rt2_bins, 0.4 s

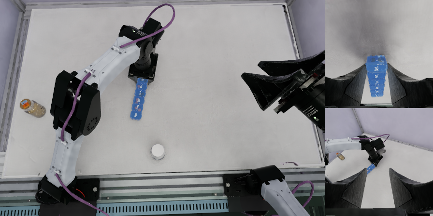R 221 -188 408, 80 59 -8, 57 -80 -19, 46. L 384 60 21, 14 -1 -99, -19 -98 -2, 41. Camera 30 1 795, 30 -1 -95, -3 -100 0

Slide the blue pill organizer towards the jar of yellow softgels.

0 139 186 59 110 132 171 255 151 182 120 128 127 131 170
